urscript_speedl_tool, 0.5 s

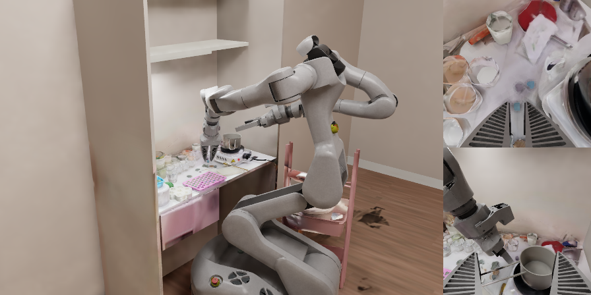R 100 631 2033, -86 38 35, 38 2 92, 119. L -68 812 2063, -9 92 38, 97 0 24, 23. Camera 836, 0 34 94, 100 0 0

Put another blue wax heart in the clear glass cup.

speedl(in_tool([0.000, 0.000, 0.000, 0.00, 0.00, 0.00]), a=5) # right
rq_move(2) # right
speedl(in_tool([0.001, -0.001, 0.007, 0.00, 0.00, 0.00]), a=5) # left
rq_move(202) # left
